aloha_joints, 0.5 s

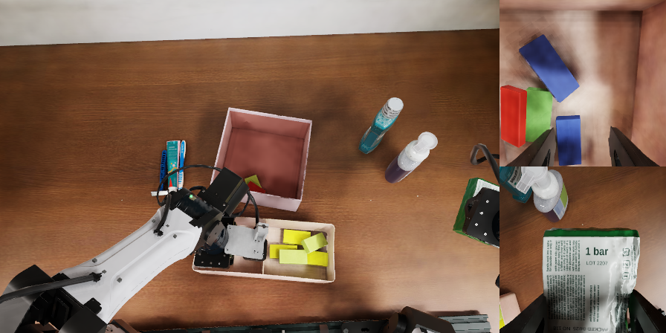R joints -22 54 71 -78 1 2, 184 -332 275, 42 -19 -89, -42 -91 0, 49. L joints -37 90 47 -44 10 60, 182 73 44, -8 -16 -98, -99 13 6, 36. Camera 65 22 794, 37 -1 -93, -4 -100 -1
[-0.649, 1.579, 0.820, -0.776, 0.167, 1.045, 0.38, -0.392, 0.935, 1.231, -1.354, 0.025, 0.042, 0.51]

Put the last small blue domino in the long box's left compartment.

[-0.516, 1.696, 1.342, -1.106, 0.318, 1.218, 0.43, -0.392, 0.935, 1.231, -1.354, 0.025, 0.042, 0.38]
